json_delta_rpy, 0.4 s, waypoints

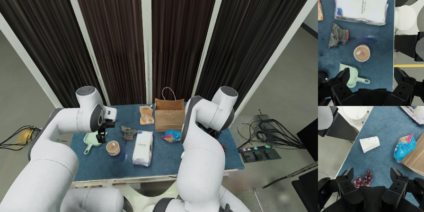R 328 -275 298, -1 7 -100, 83 55 3, 74. L 329 259 303, -2 0 -100, -100 -1 2, 85. Camera -116 -2 1090, 63 -3 -78, -3 -100 2

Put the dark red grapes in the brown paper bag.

{"right": {"position": {"x": 7.7, "y": -104.8, "z": -92.7}, "rotation": {"roll": 22.7, "pitch": 2.1, "yaw": -16.2}}}
